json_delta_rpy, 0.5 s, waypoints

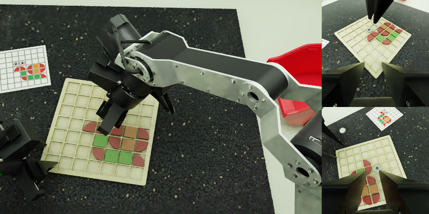R 313 29 52, 5 38 -92, 89 -44 -13, 31. L 232 148 27, 32 -50 -81, -84 -55 0, 43. Camera 9 3 691, 44 -11 -89, -5 -99 10

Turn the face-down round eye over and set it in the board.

{"right": {"position": {"x": -3.3, "y": -12.6, "z": 21.4}, "rotation": {"roll": 10.6, "pitch": 4.5, "yaw": -8.1}, "grip": 0.34}, "left": {"position": {"x": 23.8, "y": 59.2, "z": 22.8}, "rotation": {"roll": 16.7, "pitch": 8.0, "yaw": -2.9}, "grip": 0.48}}
